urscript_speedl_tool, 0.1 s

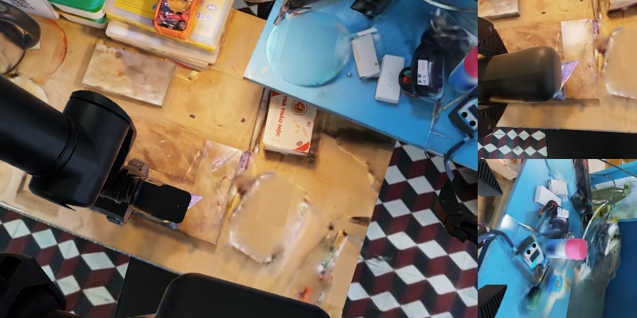R 394 874 129, -1 56 83, 100 -3 4, 108. L -188 947 109, -4 99 10, -36 8 -93, 58. Camera 1169, 0 98 18, 100 0 0

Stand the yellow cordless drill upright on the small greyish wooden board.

speedl(in_tool([0.000, 0.000, 0.000, 0.00, 0.00, 0.00]), a=5) # right
rq_move(0) # right
speedl(in_tool([-0.032, -0.043, -0.003, 0.06, -0.01, 0.15]), a=5) # left
rq_move(215) # left
